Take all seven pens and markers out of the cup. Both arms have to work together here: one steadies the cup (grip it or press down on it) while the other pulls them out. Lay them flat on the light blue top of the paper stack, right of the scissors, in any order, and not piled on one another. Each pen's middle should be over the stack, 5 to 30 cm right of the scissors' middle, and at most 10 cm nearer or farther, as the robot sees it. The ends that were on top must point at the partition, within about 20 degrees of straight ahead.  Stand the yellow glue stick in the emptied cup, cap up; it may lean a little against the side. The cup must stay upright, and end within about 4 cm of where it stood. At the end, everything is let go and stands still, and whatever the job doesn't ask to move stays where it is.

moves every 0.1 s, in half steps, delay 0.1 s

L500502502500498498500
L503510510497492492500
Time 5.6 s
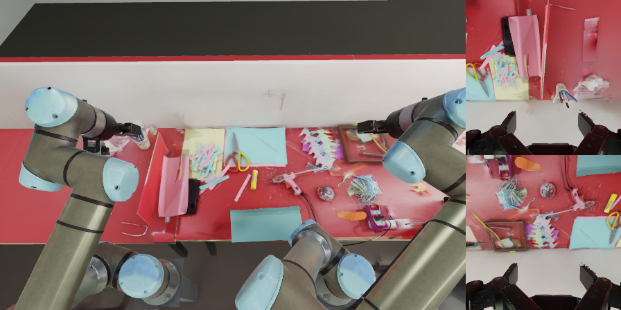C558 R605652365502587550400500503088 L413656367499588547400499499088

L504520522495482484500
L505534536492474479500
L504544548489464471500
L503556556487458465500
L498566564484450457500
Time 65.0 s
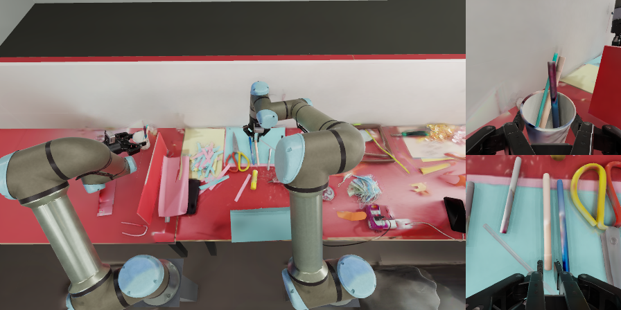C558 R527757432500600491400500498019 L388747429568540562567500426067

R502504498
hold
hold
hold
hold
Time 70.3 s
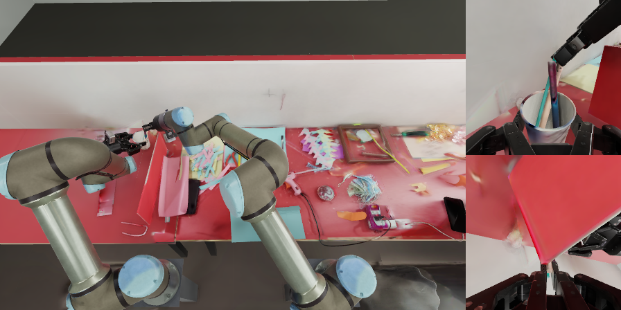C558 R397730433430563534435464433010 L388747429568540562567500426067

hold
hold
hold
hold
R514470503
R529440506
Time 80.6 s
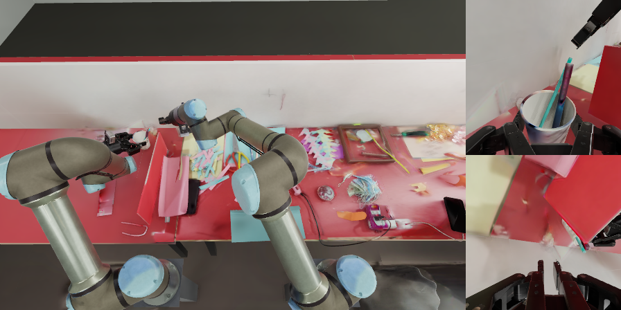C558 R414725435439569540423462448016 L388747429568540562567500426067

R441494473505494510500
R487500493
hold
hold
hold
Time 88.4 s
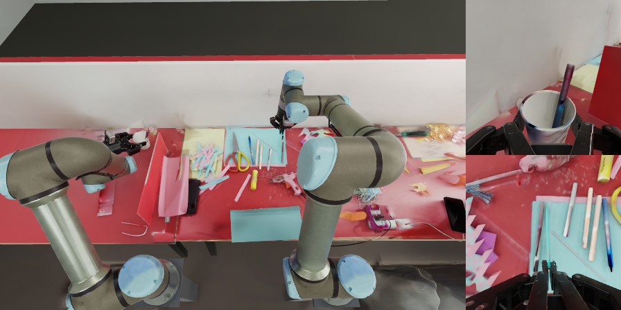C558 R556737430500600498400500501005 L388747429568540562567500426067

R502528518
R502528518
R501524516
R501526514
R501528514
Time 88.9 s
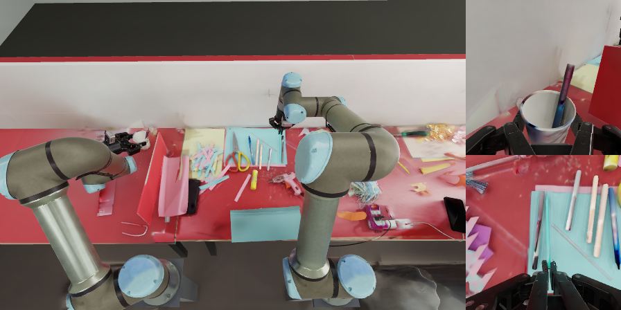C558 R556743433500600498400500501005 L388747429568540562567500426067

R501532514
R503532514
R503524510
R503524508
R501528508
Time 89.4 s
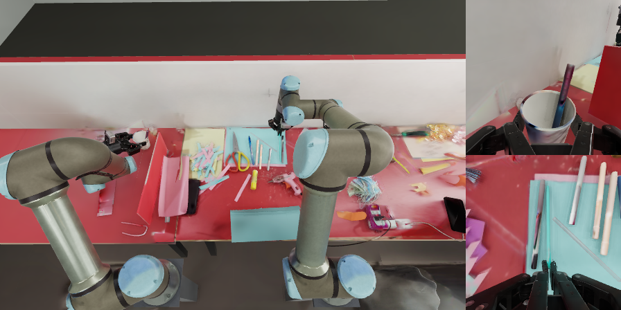C558 R556749436500600498400500501005 L388747429568540562567500426067

R501534510
R501522506
R501520506
R501524506
R501530506
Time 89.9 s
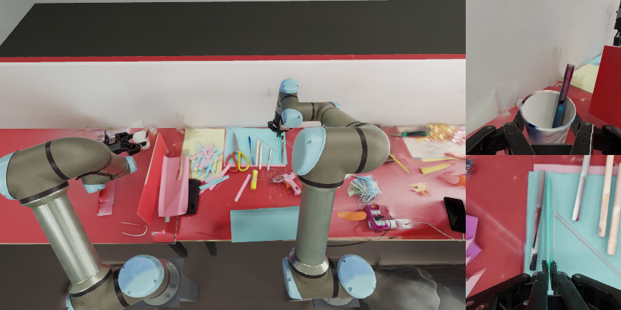C558 R556755437500600498400500501005 L388747429568540562567500426067

R502518504500500500514
R502506500500500500507
R502502500500500500507
hold
hold
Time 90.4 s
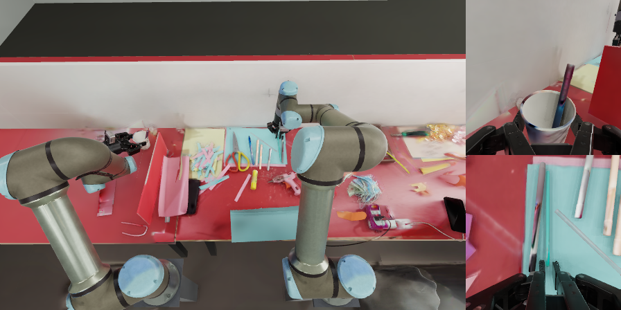C558 R556758438500600498400500501013 L388747429568540562567500426067

hold
hold
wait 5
R492470495502498502500
R483438489504494504500
R454418474509486511500
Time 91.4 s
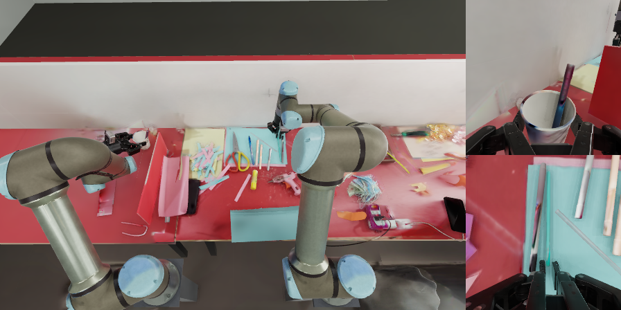C558 R556755438500600498400500500012 L388747429568540562567500426067

R431422464513480515500
R416426453516476519508
R416424453516474519508
R414424453516474519508
R414426453516474519500
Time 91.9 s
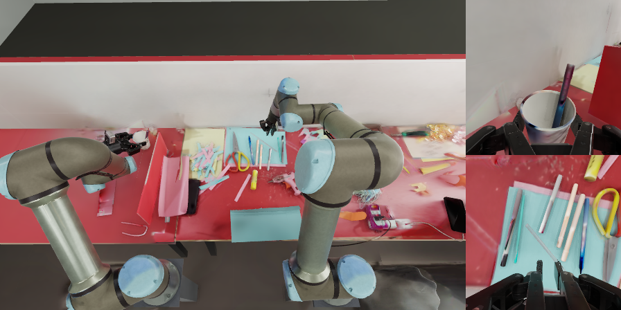C558 R540739429487599507402488483020 L388747429568540562567500426067

R414426453516476519500
R413426451516474521500
R445450471511484513500
R477476486507492505500
hold
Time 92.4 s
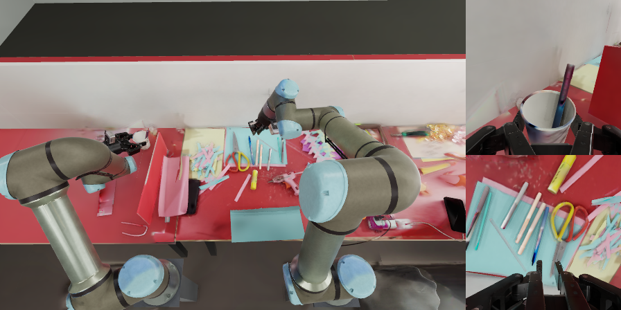C558 R523725419472595514409478465020 L388747429568540562567500426067

hold
R498496500
R498496500
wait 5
R487498509
R447494533504494504500
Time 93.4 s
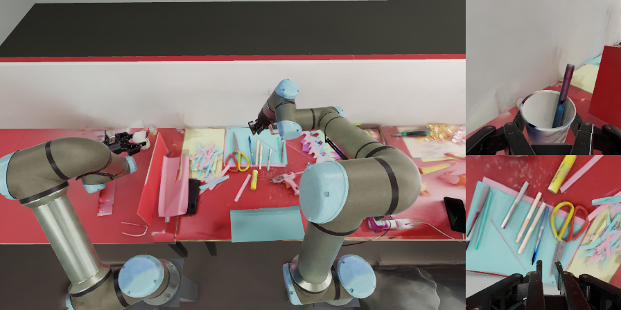C558 R523724419472595515409479465020 L388747429568540562567500426067

R389490562511488509500
R328490581515480515500
R277492584520474516500
R231496572520470520500
R201502548520466522500
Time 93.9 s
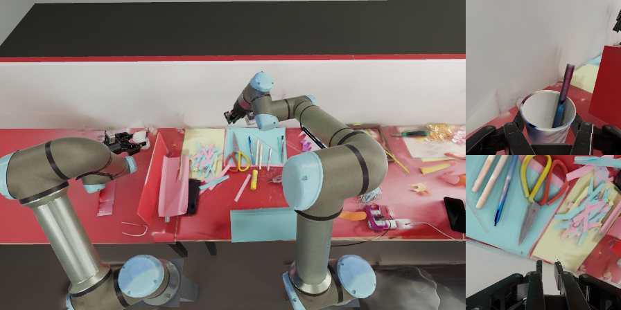C558 R489721435461590520417476450020 L388747429568540562567500426067

R188510517518466526500
R193516483518466524500
R217522453514468525500
R260522437512472521500
R316522438508478517500
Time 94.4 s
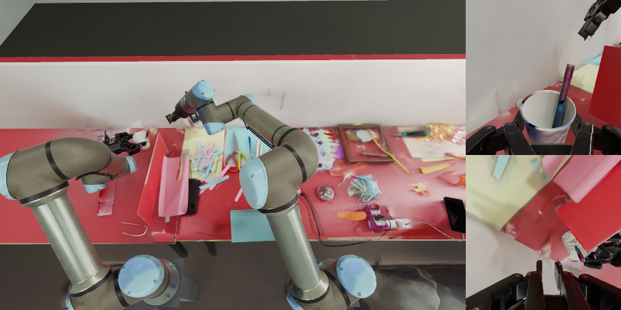C558 R421722434439577520439470427020 L388747429568540562567500426067

R385518454503486510500
R450512478500494504500
R490508495
R502506500
R502508500
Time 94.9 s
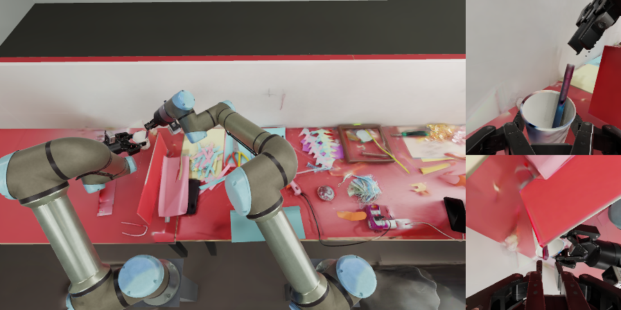C558 R401724427433572517447469421020 L388747429568540562567500426067

R502506500
hold
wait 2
R492512503
R486520505
R480526506
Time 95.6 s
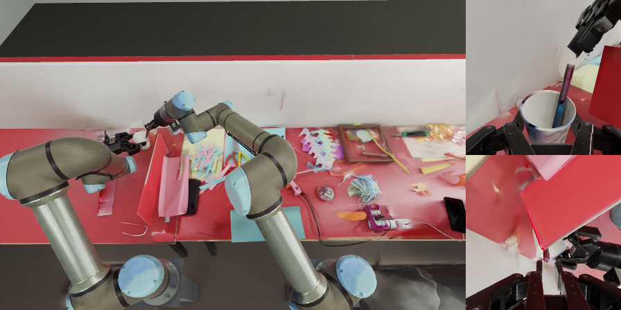C558 R401726427433572516447469421020 L388747429568540562567500426067

R484518501
R484518501
R482520504
R478524504
R484516503
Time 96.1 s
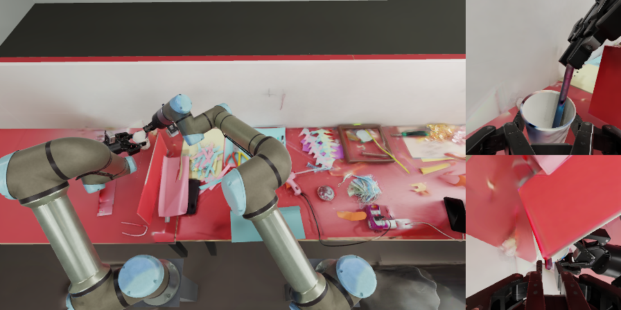C558 R397731428433572516447469421020 L388747429568540562567500426067

R492508499500500500480
R498502498500500500480
R500500498500500500481
R500500498500500500490
R500500498500500500490
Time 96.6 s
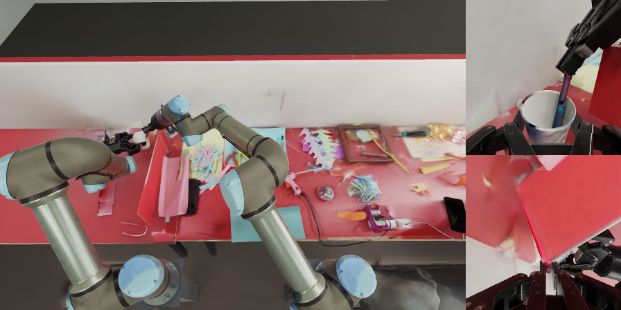C558 R396732429433572517447469421011 L388747429568540562567500426067

R500500498500500500490
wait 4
R510468501
R522438502
R533412505
R533410507
R533410507
R533410507
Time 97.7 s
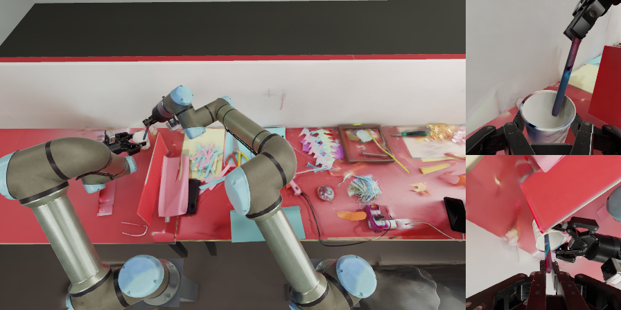C558 R401719429433573516447469421011 L388747429568540562567500426067

R542414502500502498490
R550418500498502496490
R536448497
R516476501
hold
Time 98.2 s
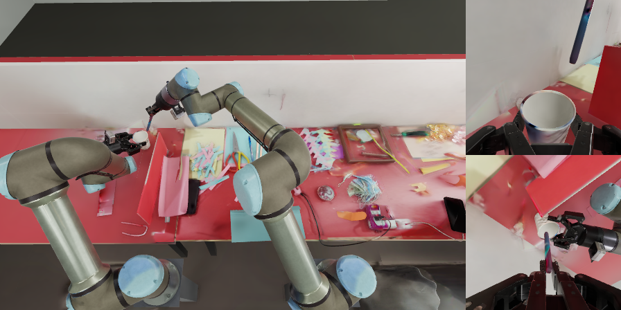C558 R409703429435574516445469422011 L388747429568540562567500426067

R500496500
R500496500
R500496500
R500496500
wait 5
R529508509496508496490
R609530531483524485490
R723560547463548469490
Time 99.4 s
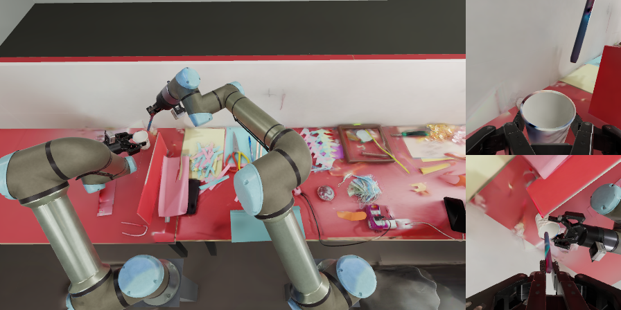C558 R413704430436575517443468424011 L388747429568540562567500426067

R827582537448566454490
R734556515463548467490
R765558477459552463490
R811566428450560456490
R773552434457552464490
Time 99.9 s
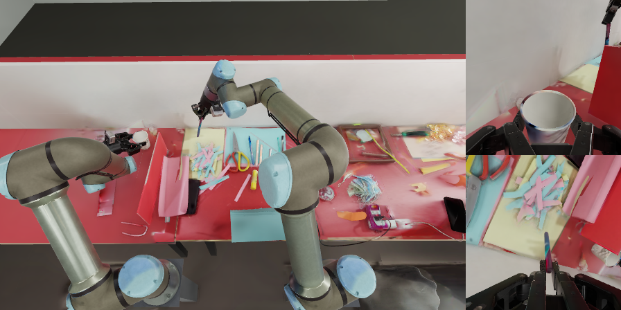C558 R472718433467594509410471466011 L388747429568540562567500426067

R742538402459546465490
R736536373457546466490
R703528388463540469490
R638516405474528478490
R586510432481518486490
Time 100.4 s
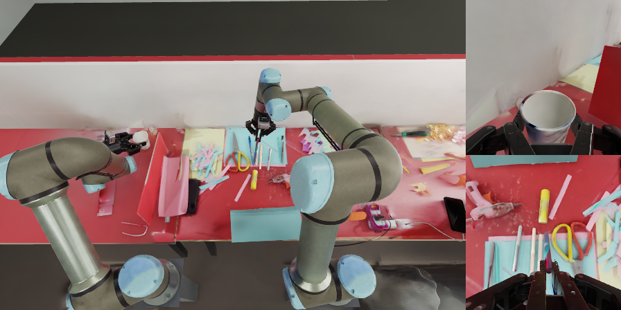C558 R527727410493599484401494508011 L388747429568540562567500426067

R571508444485516489490
R517502484496504496490
hold
hold
hold
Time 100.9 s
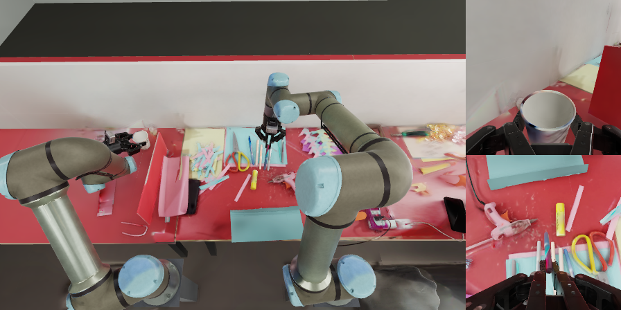C558 R537728402497597478401500515011 L388747429568540562567500426067

hold
R501512506
R503522512
R504530518
R506528520
R505520514
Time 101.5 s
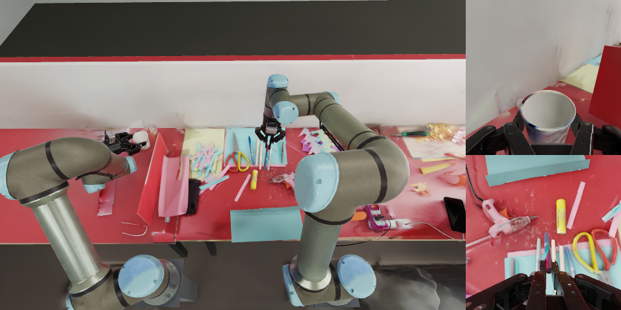C558 R537731404497597477401500515011 L388747429568540562567500426067

R506518518
R504518520
R504522528
R504520528
R506518522
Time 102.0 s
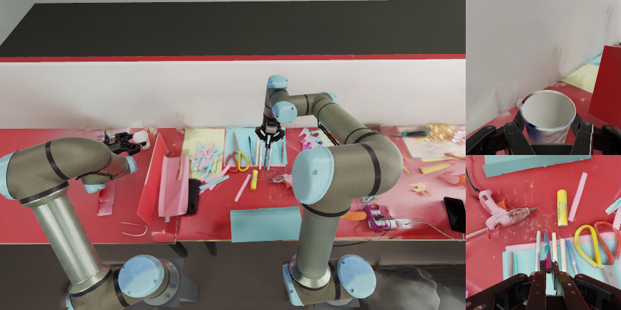C558 R538735409497597477401500515011 L388747429568540562567500426067

R504520520 L500500500500500500521
R504522520 L500500500500500500521
R504526524 L500500500500500500521
R506528522 L500500500500500500516
R506522518
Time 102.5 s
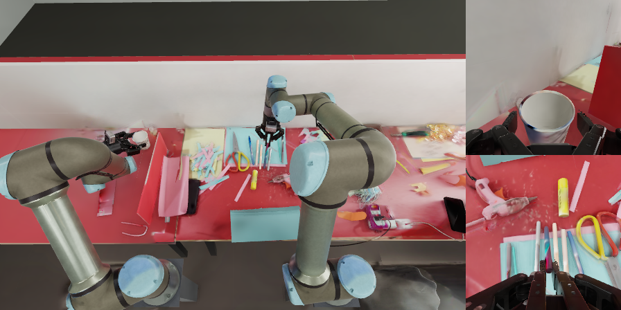C558 R538739413497597478401500515011 L388747429568540562567500426085

R503524514
R503526514
R503532516
R504532518
R503526514
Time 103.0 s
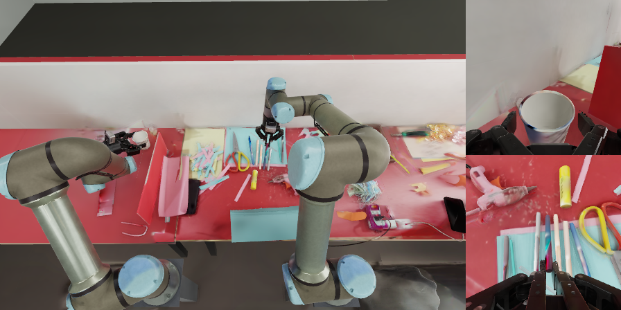C558 R539745417497597478401500515011 L388747429568540562567500426087

R503522512 L493492495
R503522508 L487484489
R503526508 L482478483
R503526508 L482476483
R503526508 L482476483
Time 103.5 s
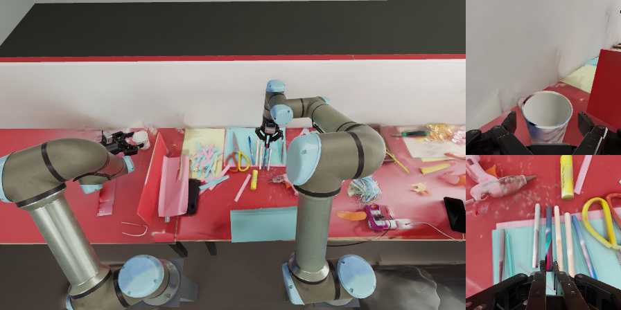C558 R539750419497597478401500515011 L385745427568540562568500426087

R503522506 L482476483
R503520506 L482476483
R502518504 L480476484498502500500
R502518504 L480474484
R502518502 L482474483
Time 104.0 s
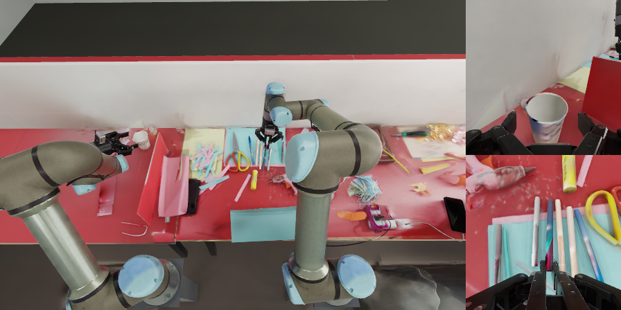C558 R539754420497597478401500515011 L382740424568540562567500426087

R502516502 L487478487
R502510500500500500514 L485480487498500502500
R502506500500500500507 L483478489498502504500
R502504500500500500507 L481474488497502506500
L483474487496502504500
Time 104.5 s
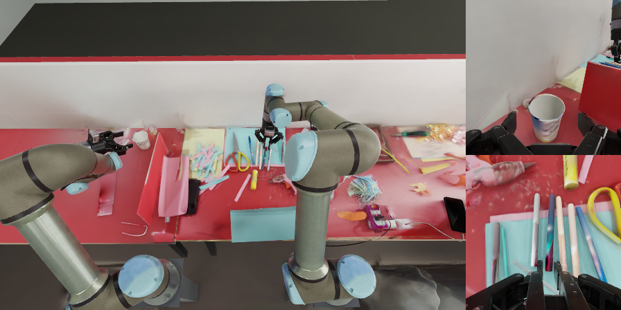C558 R540756420497597478401500515019 L377735421568543560566500425087

L481474488496500504500
L481474488496502504500
L481474488
L485478491498502504500
R497470490504500500500 L464454477493502509500
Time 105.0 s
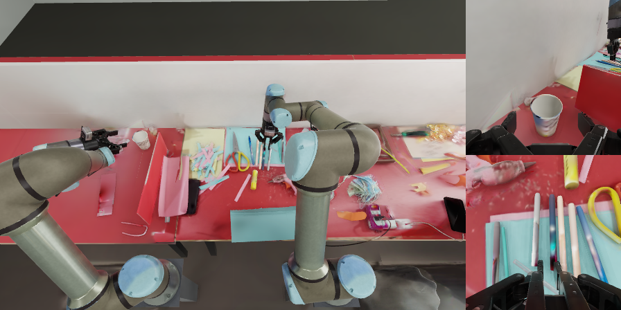C558 R540757420497597478401500515018 L373730418567546558565500424087

R494436482506500499500 L443426463487504515500
R484412455518500498529 L423400451486506519500
R476414434528500498529 L425404450486508521500
R469418418536498495529 L425402450486508521500
R469418418536498495516 L425402450484506520500
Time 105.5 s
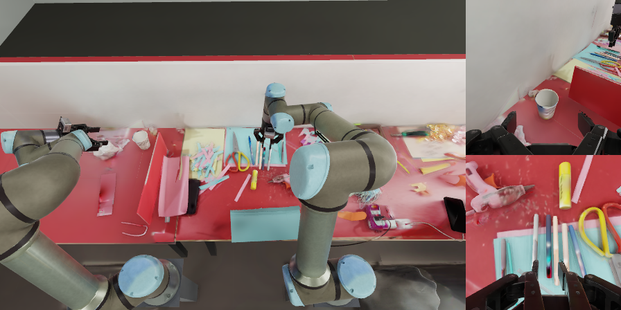C558 R537743412498599490401500515037 L360713409563560550562500422087

R479448448522500496500 L453438468491504513500
R492476479508500499500 L481474488496502504500
hold
hold
hold
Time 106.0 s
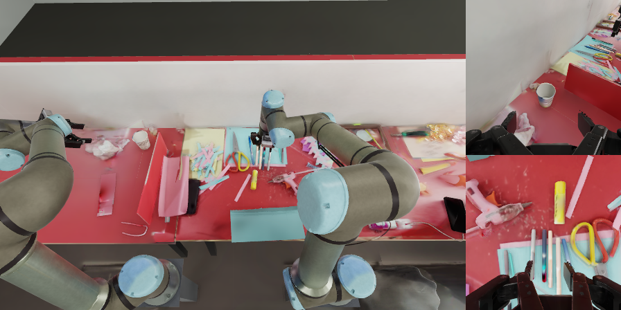C558 R534735403500600502401500514047 L352703404559567545560500420087

hold
R498500498
R494508499504500498500
R490520497510498495500
R484534495513498493500
R479542492517496492500
R473548488519496490500
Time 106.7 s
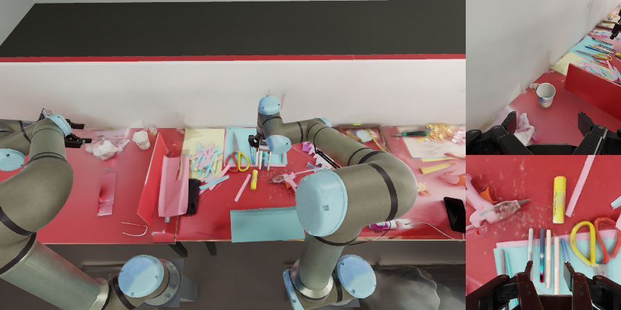C558 R532738403503600508401502514047 L352703404560567545560500420087

R470550481523496490500
R470550475527496490500
R471544468529496489500
R470540460531498491500
R472532454532498493500
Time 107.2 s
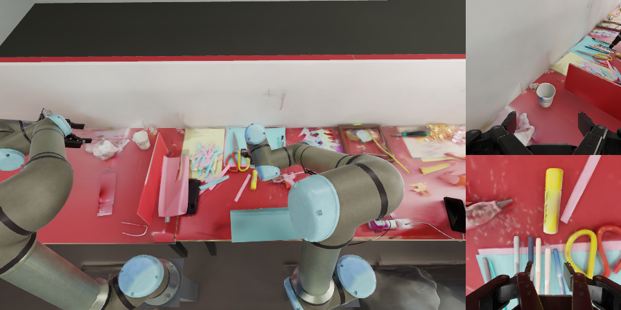C558 R525749398510595529401507512047 L352703404560567545560500420087

R475524446534498495500
R481514443534498495500
R486508437534500497500
R492500434532500499500
R496492434530500501500
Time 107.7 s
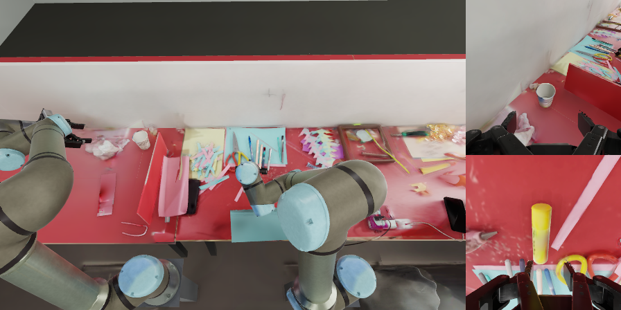C558 R521753388513585551401508513047 L352703404560567545560500420087

R501486438528502504500
R503484442524502504500
R507482447520502504500
R508484455516500503500
R507486465512500503500
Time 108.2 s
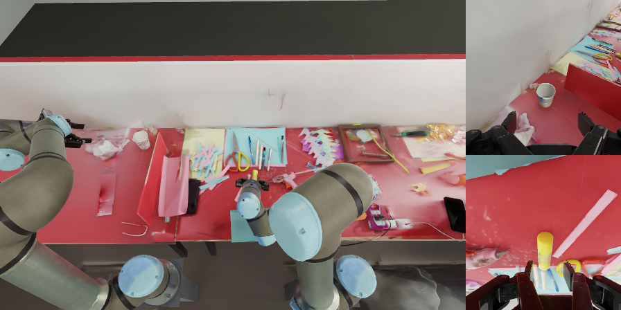C558 R521749373512572569401502515047 L352703404560567545560500420087

R504492478508500501500
R501496490
hold
hold
hold
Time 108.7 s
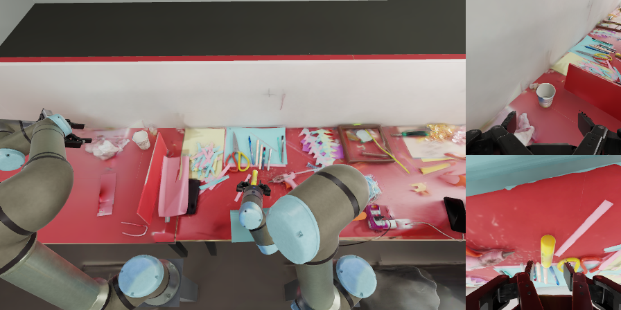C558 R521748369511568572401500515047 L352703404560567545560500420087

hold
R500512500
R500524502
R500524502
R500524504
R500526504
R500524504
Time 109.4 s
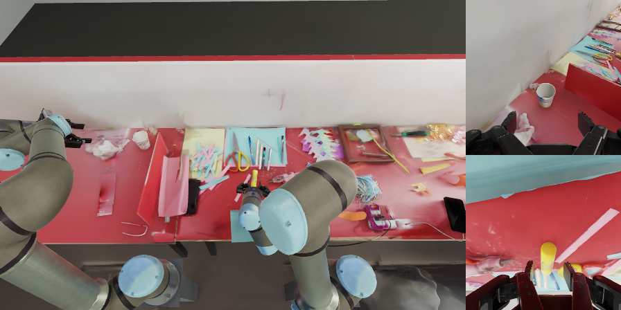C558 R521752369511568572401500515047 L352703404560567545560500420087

R500522504
R500524504
R500522504
R500512502500500500460
R500502502500500500460
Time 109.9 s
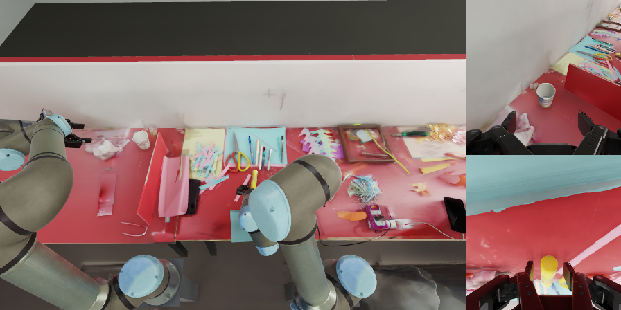C558 R522758370511568572401500515047 L352703404560567545560500420087

R500500502500500500460
R500498502500500500470
R500498500500500500478
R500498500500500500478
R500498500500500500478
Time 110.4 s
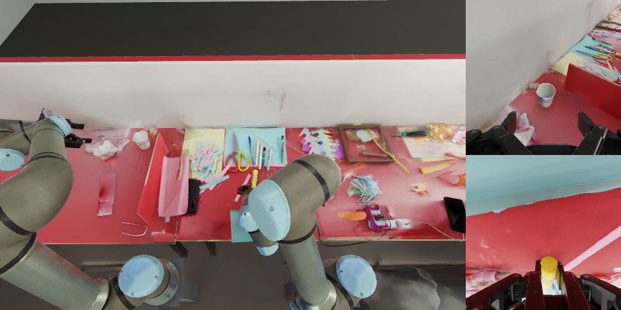C558 R522758370511568572401501515023 L352703404560567545560500420087

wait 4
R493464507498504504490
R485426513499506506490
R463400537496516518490
R444406551492522525490
R431410564489530531490
R431412564489530531490
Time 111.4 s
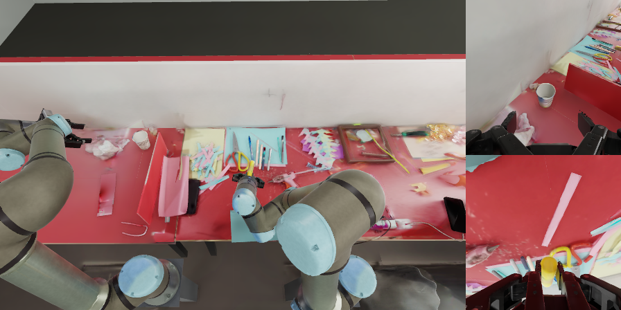C558 R514741377511573568404490526023 L352703404560567545560500420087

R430412566489530531490
R430412566491528531490
R456444542494518521490
R483476518497508508490
hold
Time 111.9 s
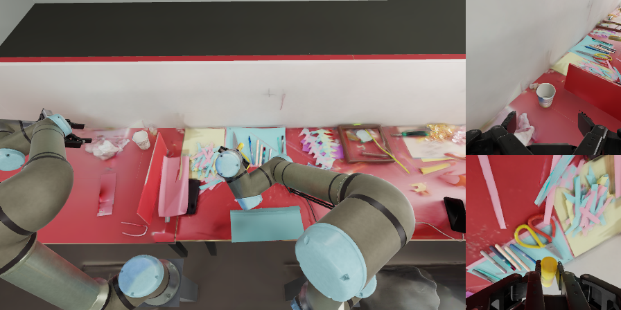C558 R501724390507579560415473545023 L352703404560567545560500420087

hold
hold
hold
R496498502502502502490
R487498509503504506490
R472496519501506510490
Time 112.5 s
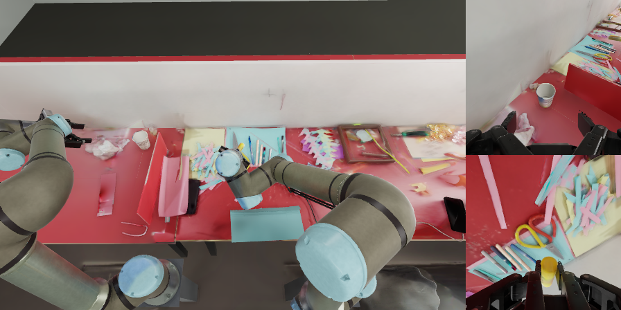C558 R501724390508579560415473546023 L352703404560567545560500420087

R456498528499510516490
R443496535500514520490
R431496542500518524490
R420494549498520528490
R410494554497524534490
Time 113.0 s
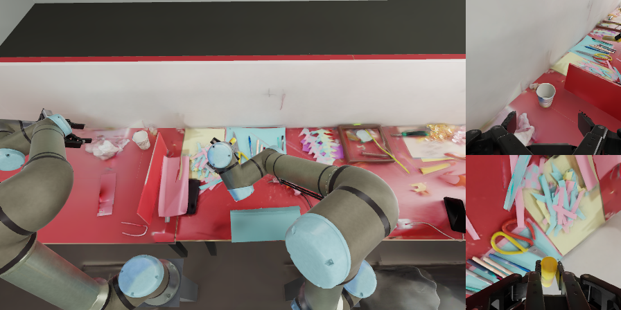C558 R489722398502579561426461554023 L352703404560567545560500420087

R401492557497526536490
R391492558495528539490
R385494558494530541490
R379496559492532545490
R377496557490532545490
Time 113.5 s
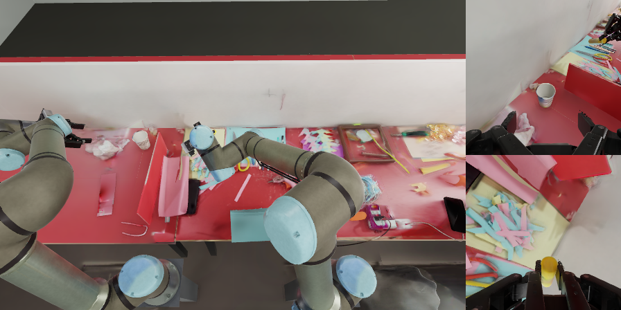C558 R468720410492580559451445567023 L352703404560567545560500420087

R372496553488534545490
R372498549486534545490
R371500543484534548490
R375502539484534548490
R376502533482534546490
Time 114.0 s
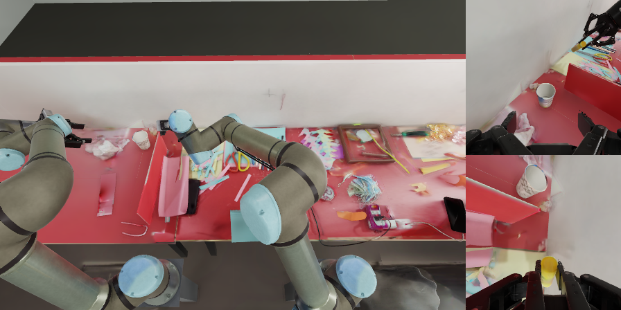C558 R436717423476579556498442581023 L352703404560567545560500420087

R380504529480532544490
R384506522478530542490
R391508518477530540490
R399508511477530538490
R406508506477528534490
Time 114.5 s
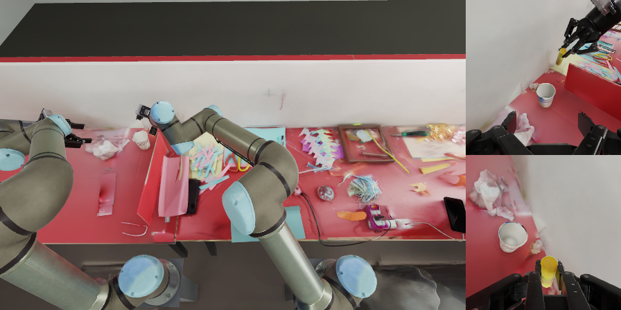C558 R409716430462577552537461584023 L352703404560567545560500420087

R414510502477524532490
R422510499476522528490
R433512496478520526490
R441510495482518522490
R451512494486514519490
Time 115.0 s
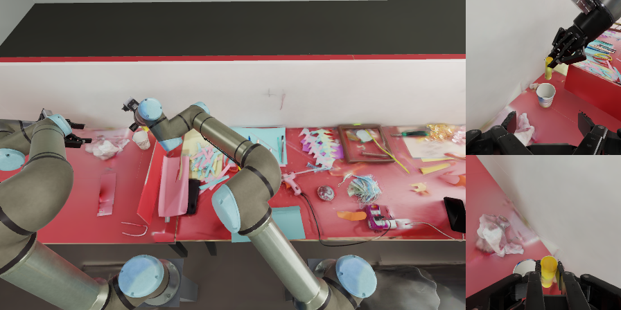C558 R391717430453575547559487580023 L352703404560567545560500420087

R461510493487510515490
R471510494489508511490
R484508495493504507490
R492508497
R498508496
